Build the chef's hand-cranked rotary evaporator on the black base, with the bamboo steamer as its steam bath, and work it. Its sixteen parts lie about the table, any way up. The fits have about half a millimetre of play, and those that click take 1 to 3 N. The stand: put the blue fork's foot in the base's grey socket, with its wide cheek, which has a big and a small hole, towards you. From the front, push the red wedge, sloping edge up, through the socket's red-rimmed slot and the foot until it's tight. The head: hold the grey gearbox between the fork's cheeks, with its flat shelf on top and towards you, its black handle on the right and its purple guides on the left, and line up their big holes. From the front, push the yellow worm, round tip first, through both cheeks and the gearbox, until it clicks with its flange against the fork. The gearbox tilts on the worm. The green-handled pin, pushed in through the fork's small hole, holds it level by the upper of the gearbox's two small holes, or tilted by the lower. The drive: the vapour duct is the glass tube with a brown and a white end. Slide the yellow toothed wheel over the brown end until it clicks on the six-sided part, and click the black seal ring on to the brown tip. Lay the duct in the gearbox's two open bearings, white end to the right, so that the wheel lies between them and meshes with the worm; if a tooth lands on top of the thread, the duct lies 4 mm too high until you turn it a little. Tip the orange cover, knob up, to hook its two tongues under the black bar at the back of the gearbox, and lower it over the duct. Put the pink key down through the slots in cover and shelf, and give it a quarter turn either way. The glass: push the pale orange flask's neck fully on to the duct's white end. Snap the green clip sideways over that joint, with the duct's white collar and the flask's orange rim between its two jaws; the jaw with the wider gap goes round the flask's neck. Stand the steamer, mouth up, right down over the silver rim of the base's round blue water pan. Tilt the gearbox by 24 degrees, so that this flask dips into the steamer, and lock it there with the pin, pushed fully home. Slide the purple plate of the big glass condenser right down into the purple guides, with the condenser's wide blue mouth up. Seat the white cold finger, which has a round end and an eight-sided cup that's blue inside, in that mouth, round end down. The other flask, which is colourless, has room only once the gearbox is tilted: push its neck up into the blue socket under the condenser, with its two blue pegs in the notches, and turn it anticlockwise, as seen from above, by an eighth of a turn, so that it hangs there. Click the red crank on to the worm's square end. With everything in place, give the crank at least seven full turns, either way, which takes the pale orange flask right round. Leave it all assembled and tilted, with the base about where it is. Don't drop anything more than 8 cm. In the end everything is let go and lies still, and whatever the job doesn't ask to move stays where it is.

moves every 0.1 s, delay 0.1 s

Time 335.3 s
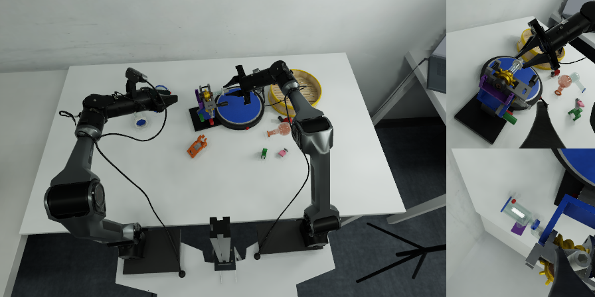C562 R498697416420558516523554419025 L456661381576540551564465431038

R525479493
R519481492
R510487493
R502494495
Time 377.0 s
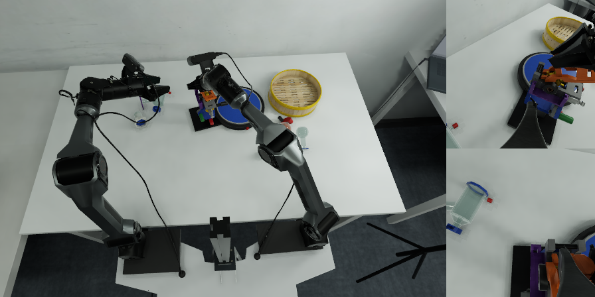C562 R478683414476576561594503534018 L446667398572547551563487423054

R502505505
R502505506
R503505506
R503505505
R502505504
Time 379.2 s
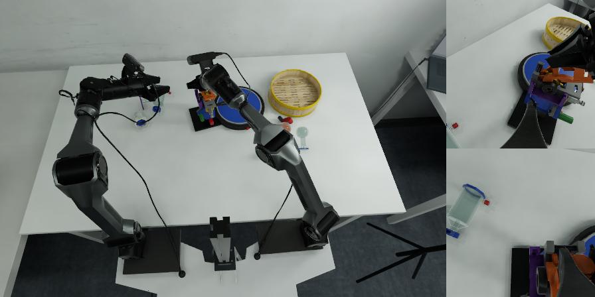C562 R478684415478576561595503531018 L446667398572547551563487423054

R500502501
R500502501
R501502501
R501502501
R500502501
hold
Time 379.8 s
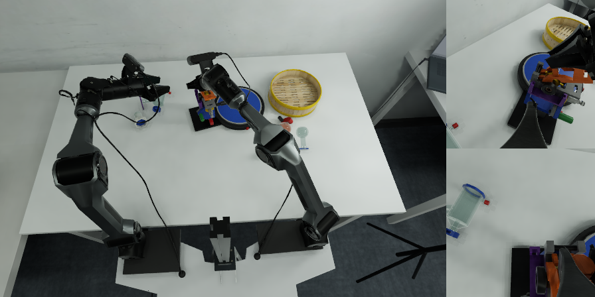C562 R477684415478576561595503531018 L446667398572547551563487423054

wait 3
R499495496500498498490
R497489492499497496490
R498490493499497497490
R498491493500497498490
R498491493
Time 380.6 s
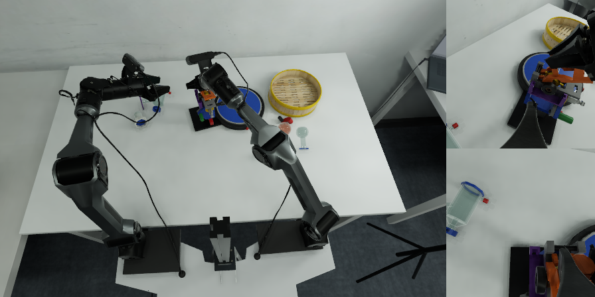C562 R477684415479577560595501532018 L446667398572547551563487423054

R498491493
R498492493
R498491493
R498492493
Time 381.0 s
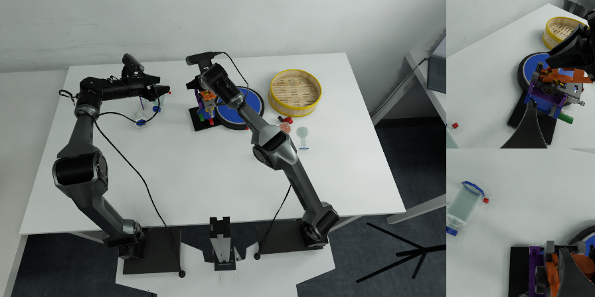C562 R477684415479577561595500533018 L446667398572547551563487423054

R499493494
R500493496
R500494497
R499495498
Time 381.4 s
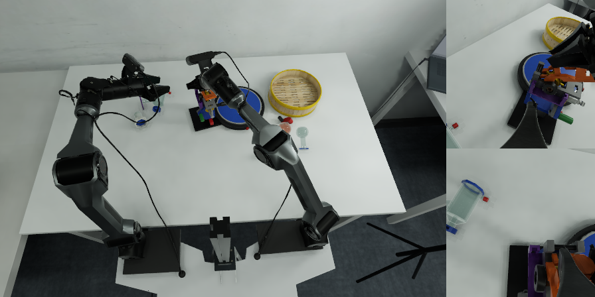C562 R478683414479577561594500533018 L446667398572547551563487423054

R499497498
R499499498
hold
hold
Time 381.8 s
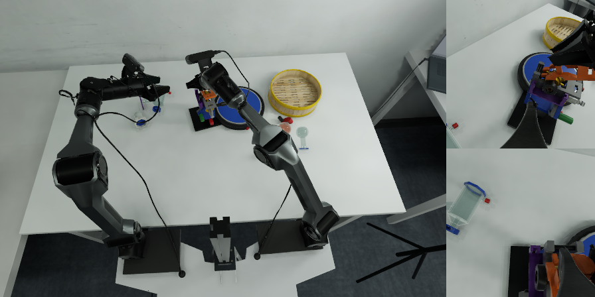C562 R477682414478577561594500533018 L446667398572547551563487423054

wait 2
R503501501500500502490
R505500501500500504490
R503501503501500504490
R501504505501501503490
R501505506
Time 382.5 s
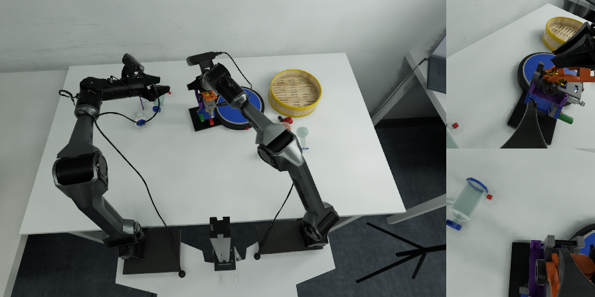C562 R478683413477577560594502535018 L446667398572547551563487423054

R500506506
R501505506
R502506506
R502505507
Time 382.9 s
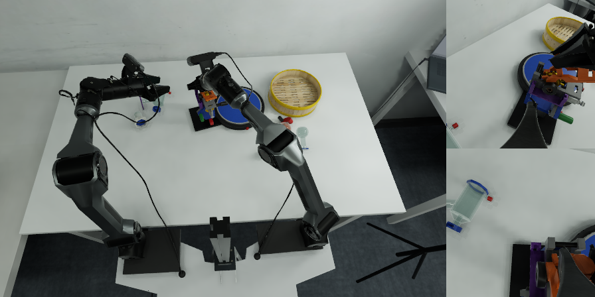C562 R478683413476576560594502534018 L446667398572547551563487423054

R502505508
R502505507
R503505507
R502505505
R501505504
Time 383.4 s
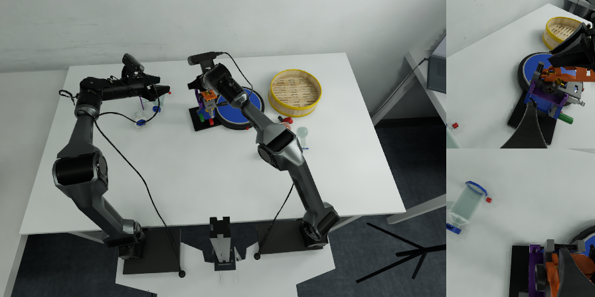C562 R478684414476576560594503534018 L446667398572547551563487423054

R500505505500502500490
R499505505500504500490
R499504505500503500490
R501505504
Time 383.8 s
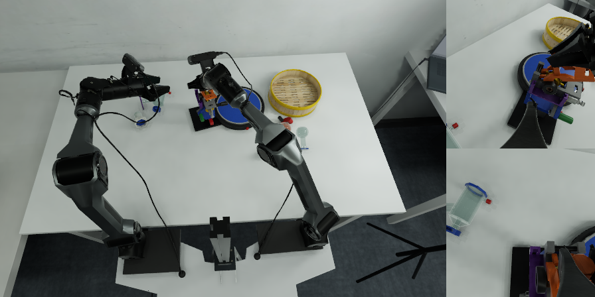C562 R478684415476576560594504533018 L446667398572547551563487423054

R502505504
R502504504
R502504505
R501504504
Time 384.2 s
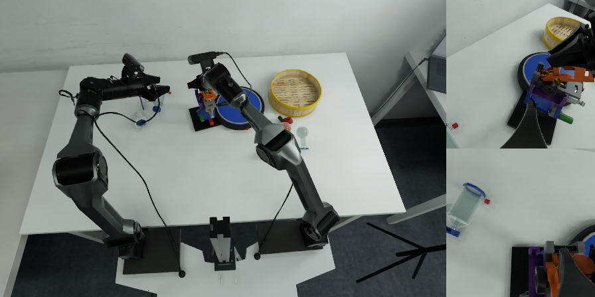C562 R478684415477576560595504532018 L446667398572547551563487423054

R500503503
R500503502
R500502502
R500502502
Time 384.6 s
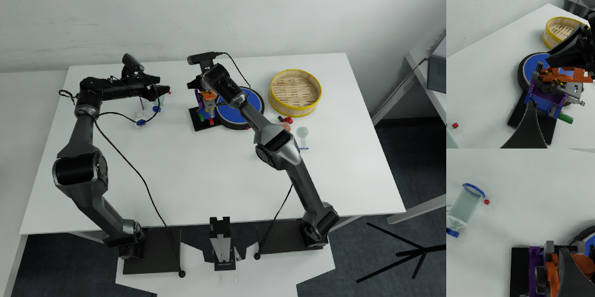C562 R478684415477576561595503532018 L446667398572547551563487423054

R500502501
R500502501
R500502501
R500502501
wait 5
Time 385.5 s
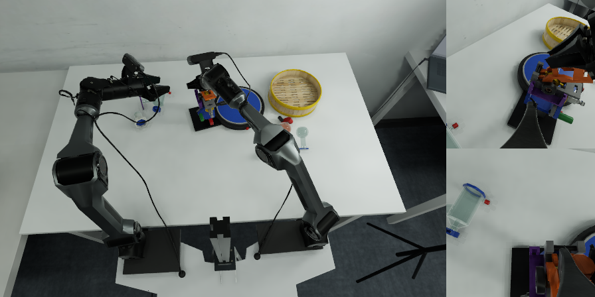C562 R477684415477576561595503532018 L446667398572547551563487423054

R499495497500499498490
R497490492500498497490
R498490493500498497490
R498491493500498498490
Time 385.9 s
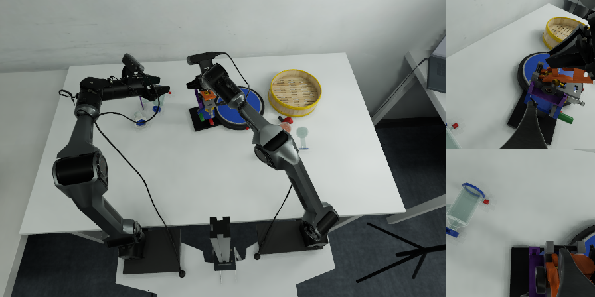C562 R477684415478577561595502531018 L446667398572547551563487423054

R499492494
R499492494
R499492494
R499492494
R500492495
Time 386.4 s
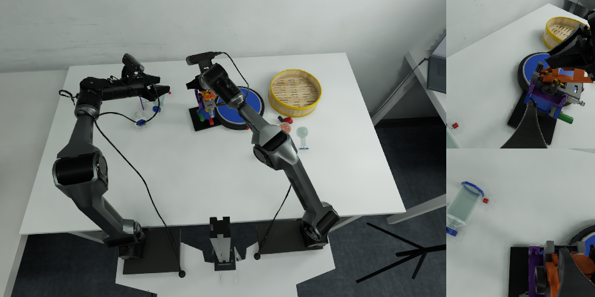C562 R477684415479577561595501532018 L446667398572547551563487423054

R500493496
R500494497
R500496498
R500496498
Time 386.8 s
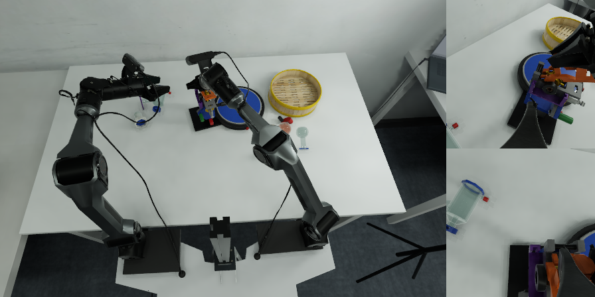C562 R478683414479577560595500533018 L446667398572547551563487423054

R500497499
R500498499
hold
hold
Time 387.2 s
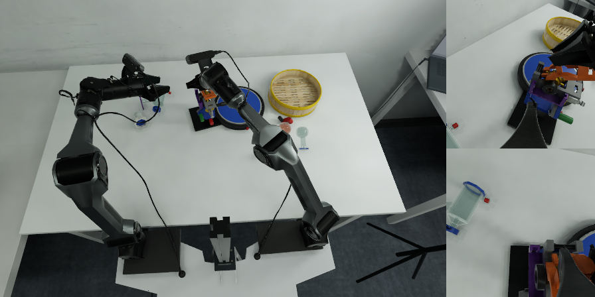C562 R478682414479577561595500533018 L446667398572547551563487423054

hold
hold
hold
hold
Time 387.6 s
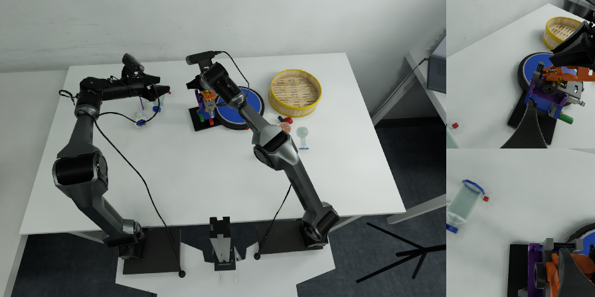C562 R478683414479577560595500533018 L446667398572547551563487423054

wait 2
R501498502501500502490
R503498502501500504490
R503502503501500504490
R501505503501500503490
R501506504
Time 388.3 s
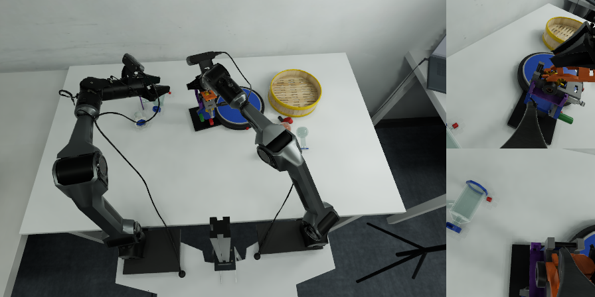C562 R478683413476576561594502534018 L446667398572547551563487423054

R500506504
R501504505
R502504505
R502504505
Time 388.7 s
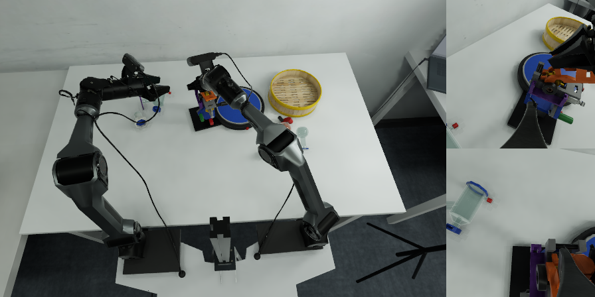C562 R478684414476575561594502534018 L446667398572547551563487423054

R502503506
R503504506
R504505506
R503506504
R502507503
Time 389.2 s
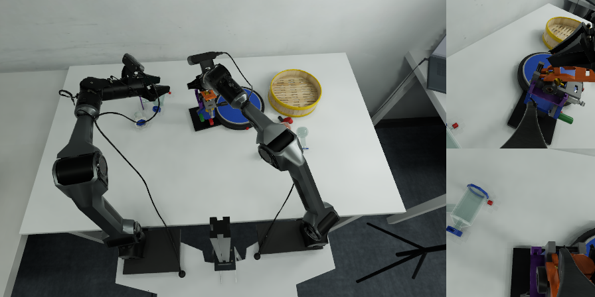C562 R477683414475575561594504534018 L446667398572547551563487423054

R501507504499502499490
R501507504499504499490
R501506504499503499490
R502506504
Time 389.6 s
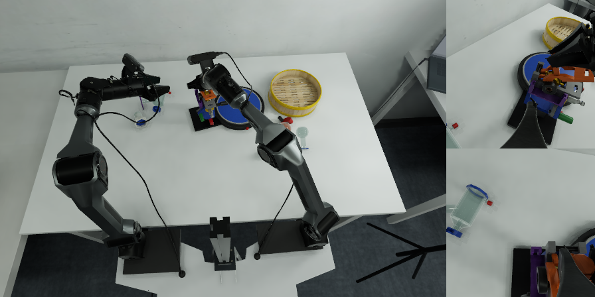C562 R477684415476575561594504533018 L446667398572547551563487423054

R502506504
R502506504
R502506503
R502505503
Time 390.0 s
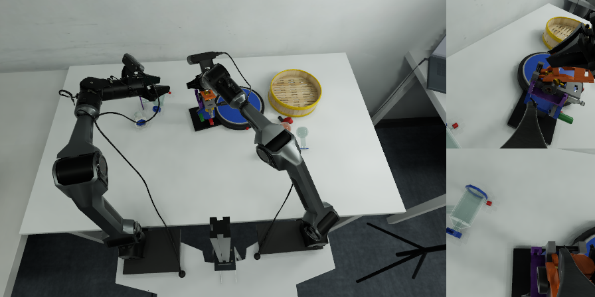C562 R477684415476576561595504532018 L446667398572547551563487423054

R502505503
R502505503
R501504502
R501504502
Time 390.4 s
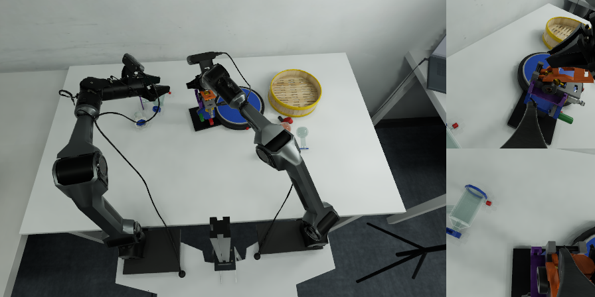C562 R477684415477576561595503532018 L446667398572547551563487423054

R501503502
R501503502
R501503502
R501503502
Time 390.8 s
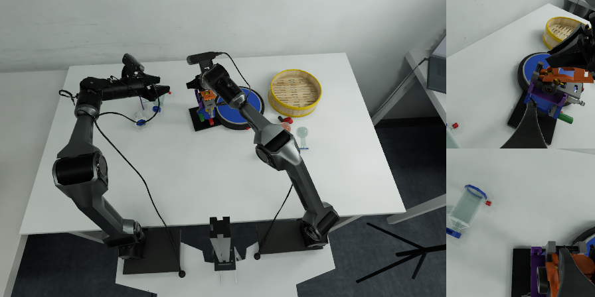C562 R477684415477576561595503532018 L446667398572547551563487423054

R501503502
R501502502
R501503502
R501502501
R501502501
R501502501
R501502501
R501502501
R501502501
R501502501
R501502501
hold
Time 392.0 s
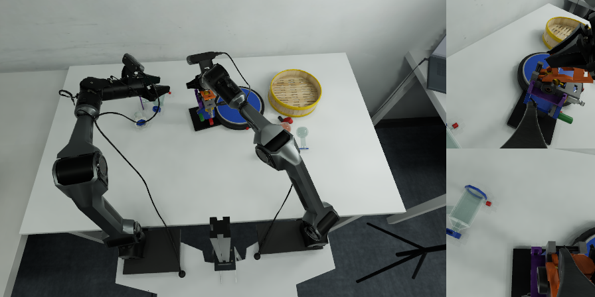C562 R477684415477575561595503532018 L446667398572547551563487423054

hold
hold
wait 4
R502497497500499500490
R504493495501498500490
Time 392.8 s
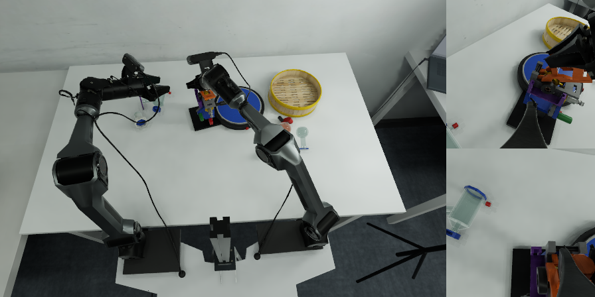C562 R477684415477575561595503532018 L446667398572547551563487423054

R503494495
R502494496
R502493496
R502493495
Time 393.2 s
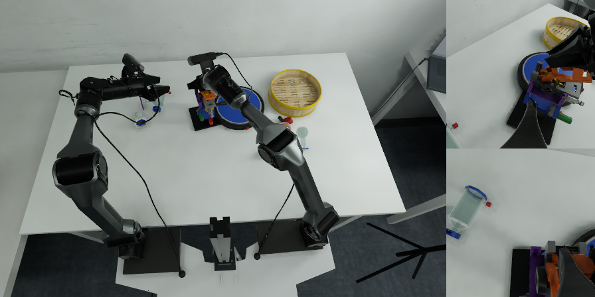C562 R477684415476575562594503533018 L446667398572547551563487423054

R502493495
R502493496
R502494496
R502494496
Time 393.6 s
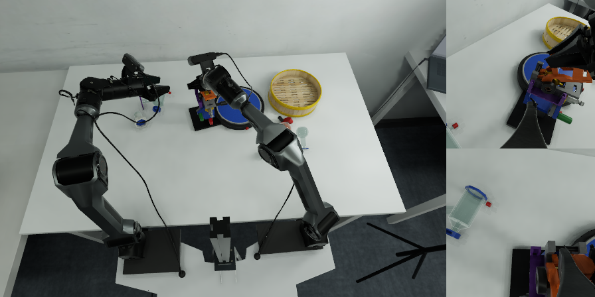C562 R478684415476575562594503533018 L446667398572547551563487423054

R502494496
R500495496
R498494496
R498494497
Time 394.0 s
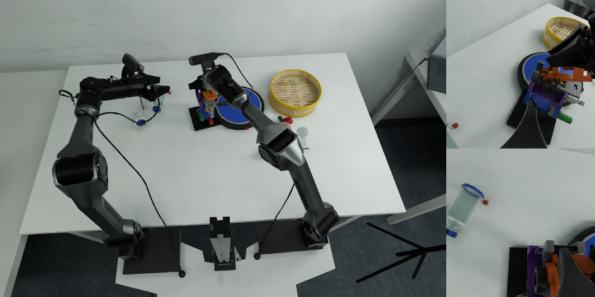C562 R479685415477575561595503532018 L446667398572547551563487423054

R498494497
R497495498
R497496498
R497498498
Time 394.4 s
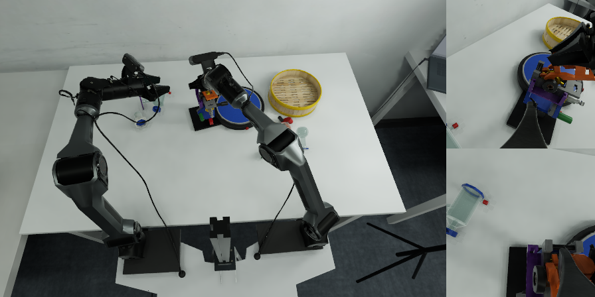C562 R479684415477575562595503533018 L446667398572547551563487423054

R497499499
R498499499
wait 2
R497500500
R496500500499500501490
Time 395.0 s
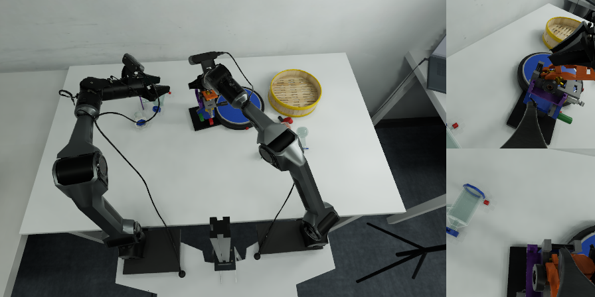C562 R479683415477575562594503533018 L446667398572547551563487423054

R498500501
R499503503
R499507503499501500490
R498509502
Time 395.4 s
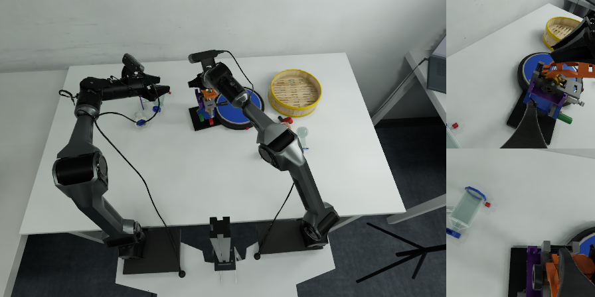C562 R479682415476575562595503533018 L446667398572547551563487423054

R498509502
R498509502
R499509503
R498510503
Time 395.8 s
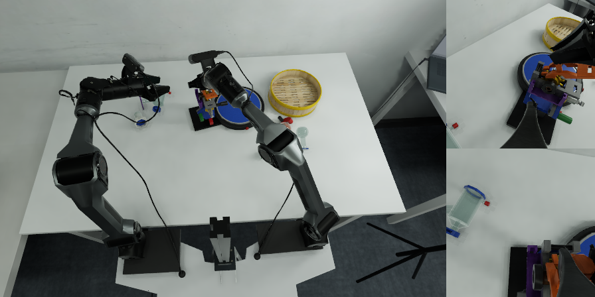C562 R479683414477576561595503532018 L446667398572547551563487423054

R498508503
R498507503
R498506504
R498505503
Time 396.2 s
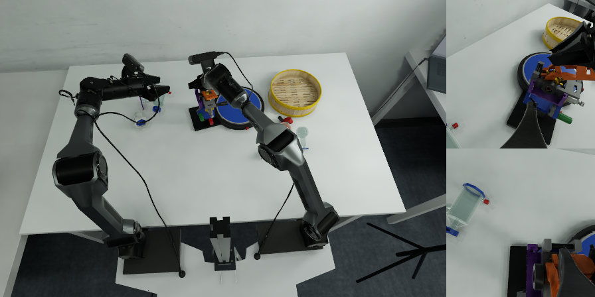C562 R479683414477576561595503532018 L446667398572547551563487423054

R498505503
R498505503
R498504502
R499503501
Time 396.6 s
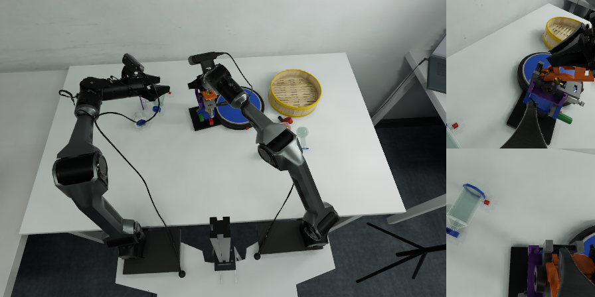C562 R478685415477576561595503532018 L446667398572547551563487423054

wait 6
R499499500
R497499499501499500490
R498499500501500500490
R499500501
R500500502500502500490
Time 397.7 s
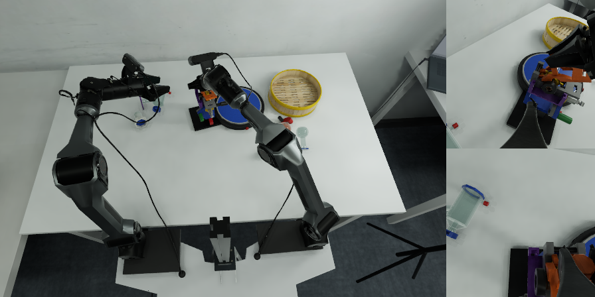C562 R478685416477575562595503532018 L446667398572547551563487423054

R500501502500503500490
hold
R500502499
R500502498
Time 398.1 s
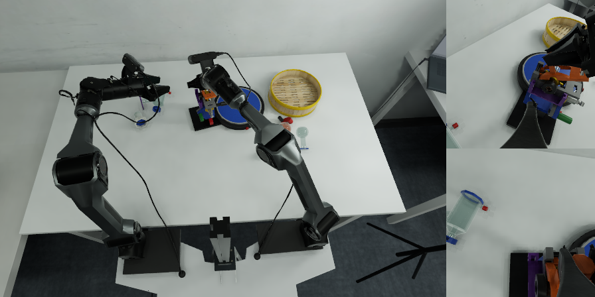C562 R478685417478574563595503530018 L446667398572547551563487423054

R500502498
R500502498
hold
hold
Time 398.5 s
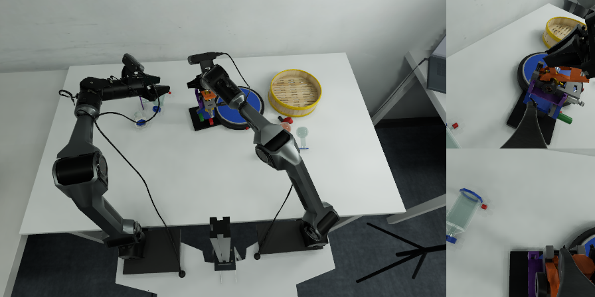C562 R478685416478575563596503529018 L446667398572547551563487423054

hold
hold
R500500499506501502490
R500501498513502504490
R500500498518502505490
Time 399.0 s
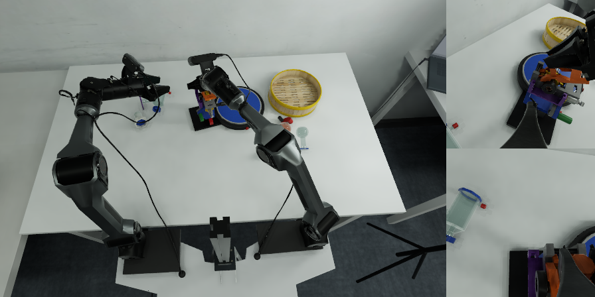C562 R478686416479573565596503528018 L446667398572547551563487423054

R501500498521501506490
R501501497520501506490
R501502496519500505490
R501502496517500505490
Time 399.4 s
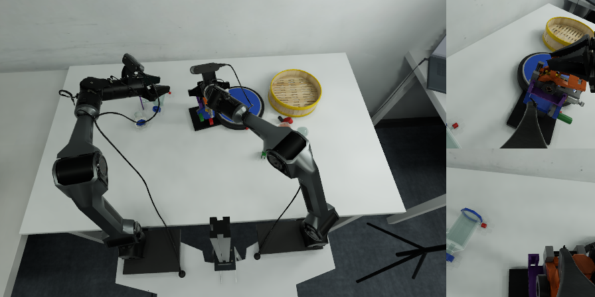C562 R478686414476553581596503527018 L446667398572547551563487423054

R502502496516500504490
R502502496513500504490
R503502496511500503490
R502502497506500502490
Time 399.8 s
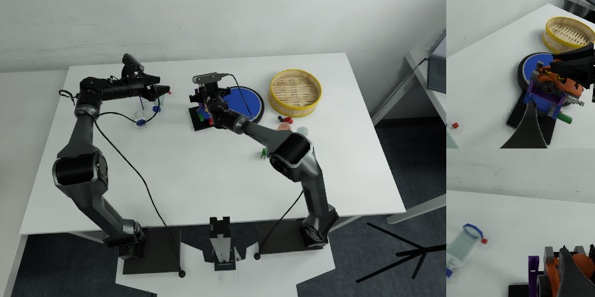C562 R478686413474538589596502527018 L446667398572547551563487423054

R501501498503500501490
hold
R502501499
R502502499
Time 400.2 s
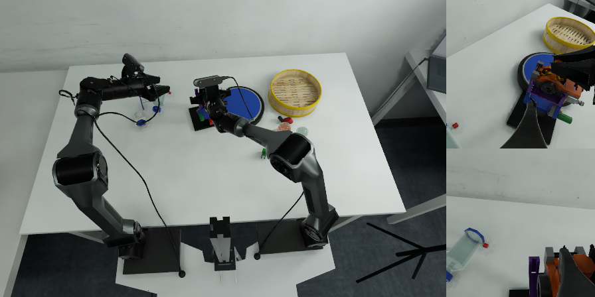C562 R478686413473536589596503528018 L446667398572547551563487423054

R502501500
R502501500
R502501500
R502502500
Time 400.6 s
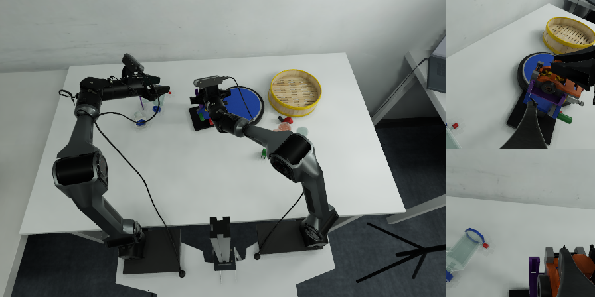C562 R479686413473536589596503528018 L446667398572547551563487423054

R502501500
hold
R501501500500500500514
R500501500500500500513
R500501500500500500509
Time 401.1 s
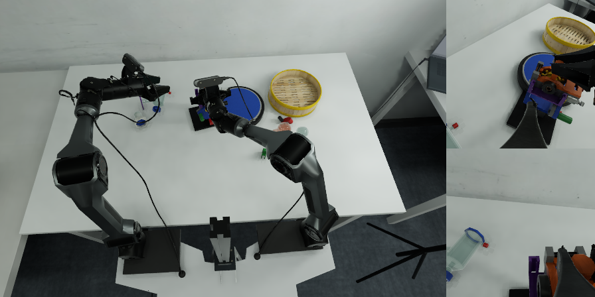C562 R479687413473536589596503528029 L446667398572547551563487423054

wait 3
R500497496
R501495492
R504494488
R504491487
